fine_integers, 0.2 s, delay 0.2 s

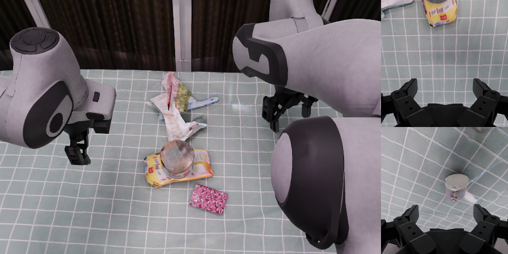R 560 -299 120, -37 -19 -91, 50 -87 -2, 85. L 443 174 170, 0 0 -100, -100 -1 0, 85. Camera 84 -80 887, 50 3 -86, 7 -100 0
56016,-29851,12018,28826,7811,-6343,8488,44291,17381,16964,22329,-22052,-33,8485

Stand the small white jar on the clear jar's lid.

58357,-31051,10466,27643,8678,-7377,8500,44262,17385,16940,22322,-22058,-13,8500
